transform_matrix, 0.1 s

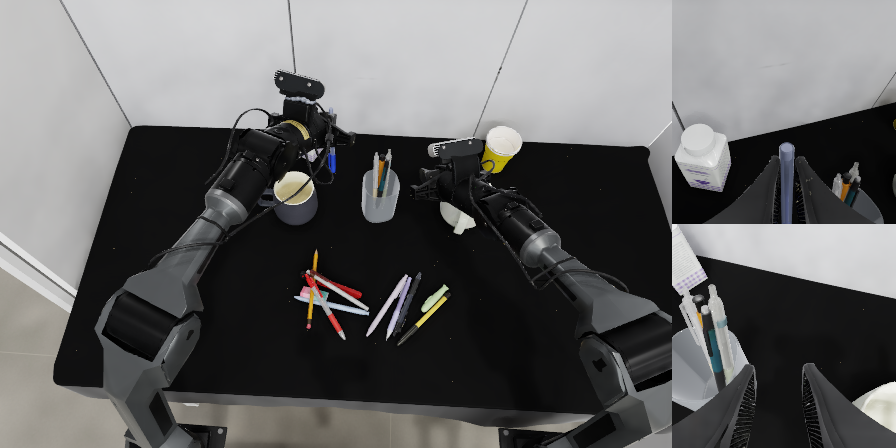R 469 -123 156, 74 30 -61, 31 -95 -9, 25. L 502 70 261, 76 -38 -53, -37 -92 13, 7. Camera -48 51 900, 48 0 -88, 2 -100 1
right matrix: 0.599 0.313 0.737 0.469 0.126 -0.946 0.300 -0.123 0.791 -0.087 -0.606 0.156; gripper: 0.025
left matrix: 0.539 -0.370 0.757 0.502 -0.102 -0.920 -0.377 0.070 0.836 0.126 -0.533 0.261; gripper: 0.007

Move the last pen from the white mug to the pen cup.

right matrix: 0.655 0.278 0.703 0.475 0.147 -0.959 0.243 -0.155 0.741 -0.056 -0.669 0.161; gripper: 0.026
left matrix: 0.528 -0.432 0.731 0.495 -0.153 -0.895 -0.419 0.036 0.835 0.109 -0.539 0.259; gripper: 0.000
